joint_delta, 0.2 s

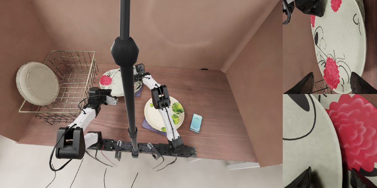R joints 27 151 127 -23 -11 -2, 578 80 46, 51 46 -72, 56 -82 -13, 42. L joints 1 63 26 4 16 99, 336 218 149, 82 -24 -51, -50 12 -86, 43. Camera -180 -30 964, 54 2 -84, 8 -100 2

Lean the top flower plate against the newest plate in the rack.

R496482520466487495502 L505585449610505506499
